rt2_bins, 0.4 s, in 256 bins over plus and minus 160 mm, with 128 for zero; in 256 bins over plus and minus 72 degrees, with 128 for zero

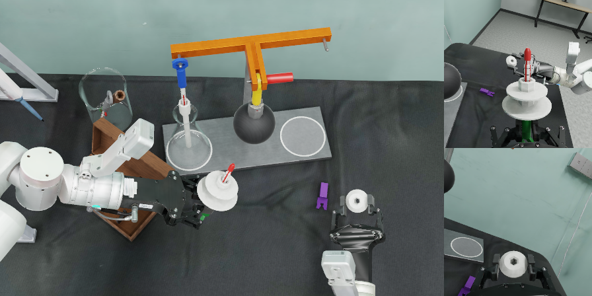R 503 -189 149, 100 -2 5, -4 -91 42, 39. L 459 66 227, 6 -94 -33, -97 -14 22, 14. Camera 106 15 1126, 45 3 -89, 7 -100 0

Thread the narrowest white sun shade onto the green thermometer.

0 126 168 201 79 91 136 154 128 128 128 128 128 128 255
